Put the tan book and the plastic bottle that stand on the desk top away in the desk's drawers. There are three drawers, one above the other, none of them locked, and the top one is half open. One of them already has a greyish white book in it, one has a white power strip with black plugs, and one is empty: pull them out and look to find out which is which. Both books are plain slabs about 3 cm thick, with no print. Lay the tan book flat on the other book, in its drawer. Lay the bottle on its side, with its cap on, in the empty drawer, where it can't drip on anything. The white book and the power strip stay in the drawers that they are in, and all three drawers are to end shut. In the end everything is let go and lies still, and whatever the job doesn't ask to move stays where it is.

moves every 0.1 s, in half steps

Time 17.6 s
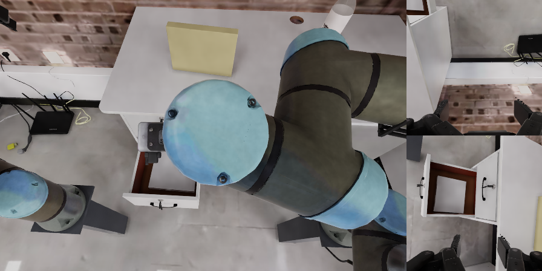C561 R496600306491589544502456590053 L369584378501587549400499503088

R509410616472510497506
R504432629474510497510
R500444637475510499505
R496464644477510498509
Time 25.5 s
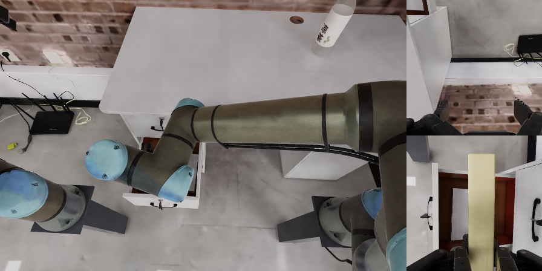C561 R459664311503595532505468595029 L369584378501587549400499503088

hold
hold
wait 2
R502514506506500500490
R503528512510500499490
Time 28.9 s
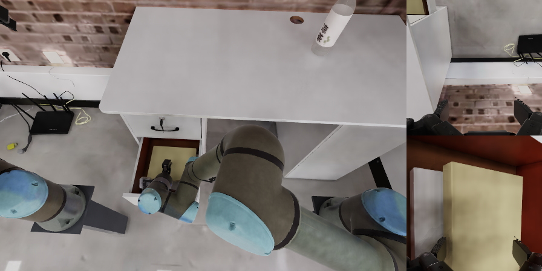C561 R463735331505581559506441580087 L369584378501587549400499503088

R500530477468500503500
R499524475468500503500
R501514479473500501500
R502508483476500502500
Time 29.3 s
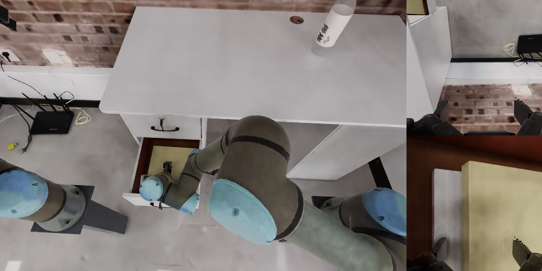C561 R463740327504590542507457590087 L369584378501587549400499503088

R502504491488500501500
R501500498494500502500
hold
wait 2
R500484500
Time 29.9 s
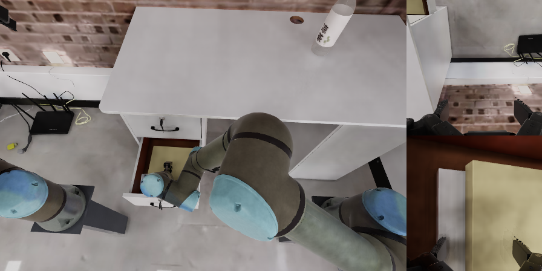C561 R463740327503592539507461592087 L369584378501587549400499503088

R499468498
R501430496502500499495
R502404493502498499495
R503370489506494498483
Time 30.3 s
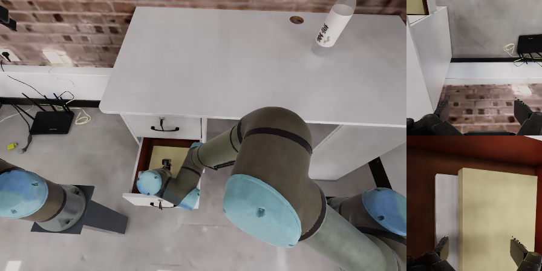C561 R463727326503592540507460591082 L369584378501587549400499503088

R505358486508492500487
R504348478512490499475
R505352474513490501487
R506374455517486502476
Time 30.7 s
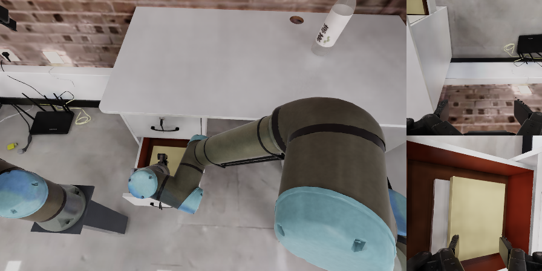C561 R463703323501589545502455589057 L369584378501587549400499503088

R509396442521484502488
R509434412530480502486
R509454396536478505500
R512492370543476507495
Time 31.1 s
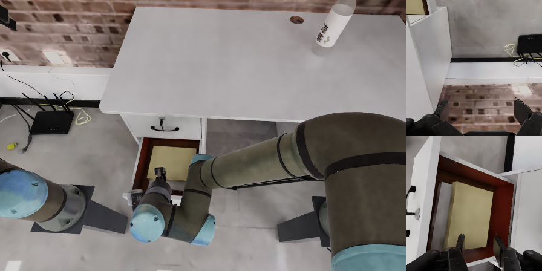C561 R465688307491578562492437577041 L369584378501587549400499503088

R513510359546474508500
R514544361548474508495
R513556372548474508500
R511580404544478509500
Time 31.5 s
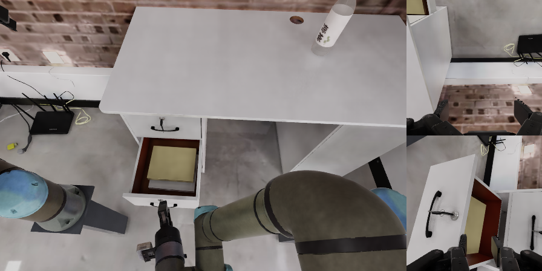C561 R467695283476555580486417553036 L369584378501587549400499503088

R509592427540482510500
R504618468536486511500
R501634489534488511500
R498638515529490509500
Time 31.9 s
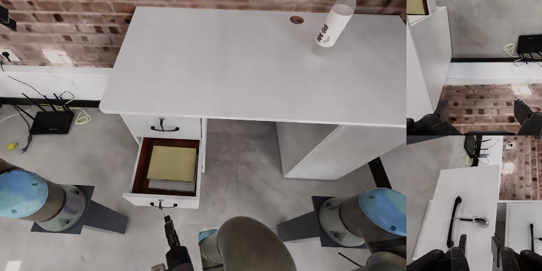C561 R467715277465534588489406532036 L369584378501587549400499503088

R496626522527492507500
R488590539518496505494
R485562550511498503494
R480532555502500501490
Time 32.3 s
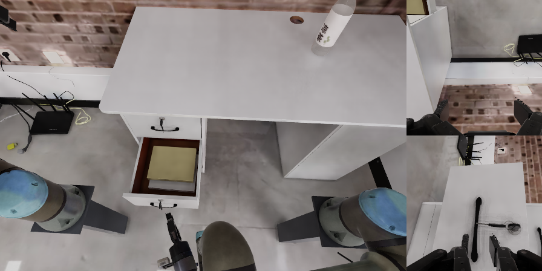C561 R465731284462523590491403521030 L369584378501587549400499503088

R481524551502498499495
R484514542500500500490
R490510532500500500494
R496506516500500500488
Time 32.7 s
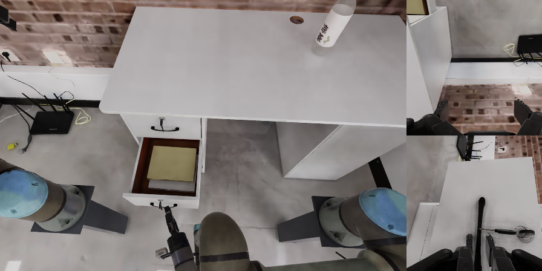C561 R462733291461523589492403521020 L369584378501587549400499503088

R498504507499500498494
R500504500499502498490
R500504500499502498495
R500500500500502500489
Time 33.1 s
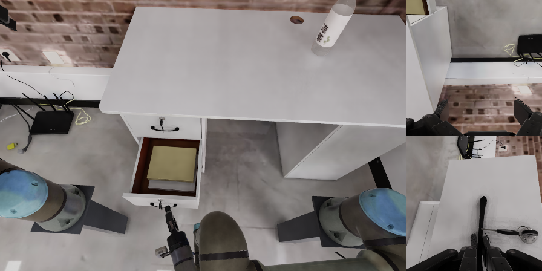C561 R462733291462523590491403521009 L369584378501587549400499503088

R499500498500500500492
R500500500500500500493
R500500500500500500493
hold
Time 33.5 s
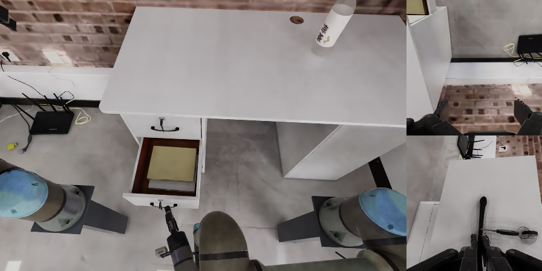C561 R462733291462523590491403521009 L369584378501587549400499503088

hold
R502500514
R502500529
R504500567
R504500592
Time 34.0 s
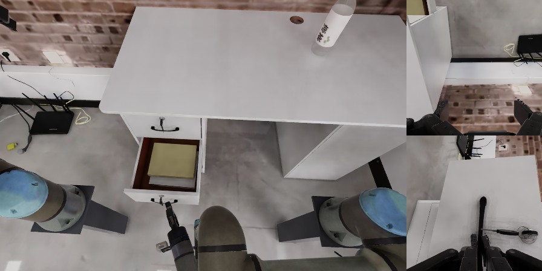C561 R463733296462523590491403521009 L369584378501587549400499503088

R506500621
R509500630
R507500639
R507500639
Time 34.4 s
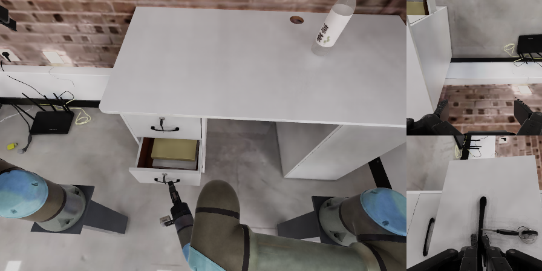C561 R464733318462523590491403521009 L369584378501587549400499503088

R507500639
R507500639
R507500631
R507500623
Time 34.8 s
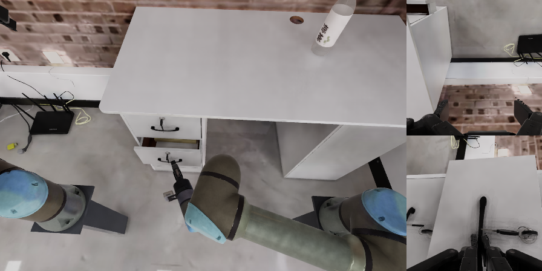C561 R466733346463523590491403521009 L369584378501587549400499503088

R505500594
R504500574
R501500543
R500500531
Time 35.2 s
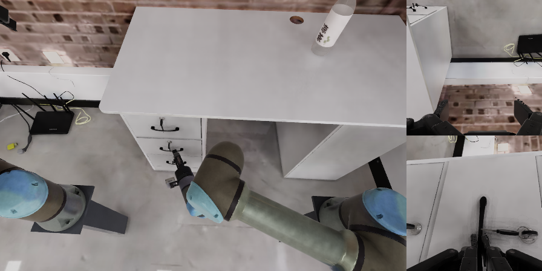C561 R466733358463523590491403521009 L369584378501587549400499503088

R499500513500500500527
R500500506500500500527
R499500502500500500527
R501502502500500500516
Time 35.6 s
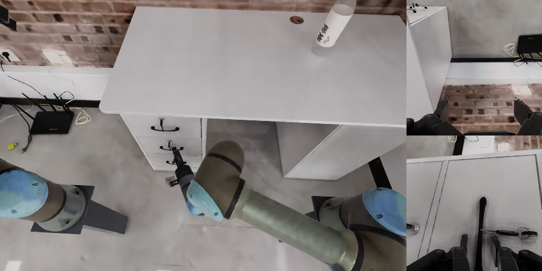C561 R466733359462523590491403521033 L369584378501587549400499503088

hold
hold
hold
R507498488
R513494472
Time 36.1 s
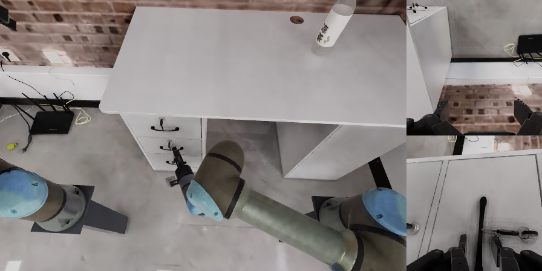C561 R467734358463523590491403521036 L369584378501587549400499503088

R521494449
R522492438
R522520442
R518546454
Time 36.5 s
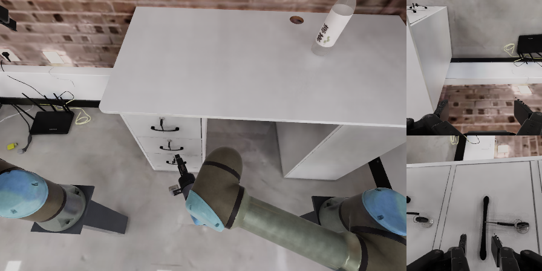C561 R471735349463523590491403521036 L369584378501587549400499503088

R511596472
R508624483
R503646495
R501650498
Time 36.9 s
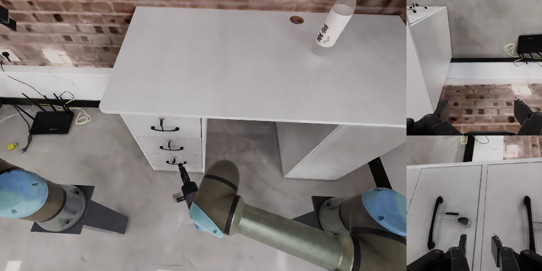C561 R472757346462523590491403521036 L369584378501587549400499503088

R496640507
R494626516500498500500
R487586535500498500494
R483558544500498500494
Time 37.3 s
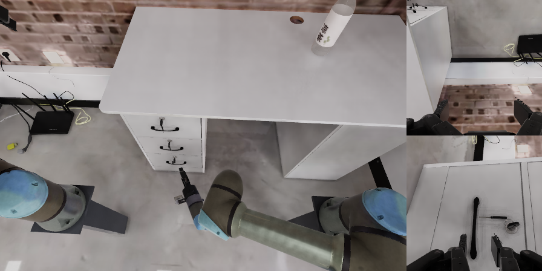C561 R470777350462523589491403521033 L369584378501587549400499503088

R479528551500500500490
R480520549500500500495
R486510539500500500490
R489508528500500500494
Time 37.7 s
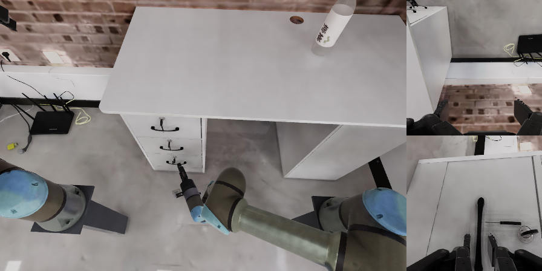C561 R467781358462523590491403521023 L369584378501587549400499503088

R495506514499500498488
R498504507499500498494
R500502500499500498490
R498498501500502500495
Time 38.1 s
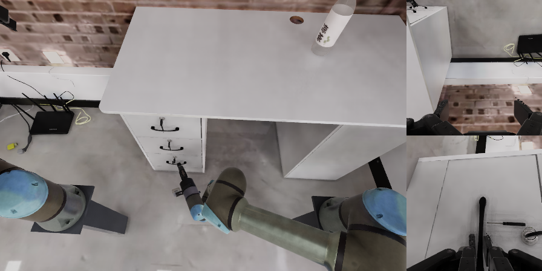C561 R467781359462523590491403521012 L369584378501587549400499503088

R498498501500502500489
R498500501500502500492
R499500498500500500493
R499500498500500500494
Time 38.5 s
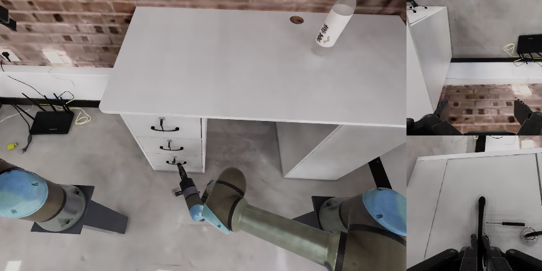C561 R467781360463523590491403521009 L369584378501587549400499503088

hold
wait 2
R498500484500500500490
R498500469
R495500435
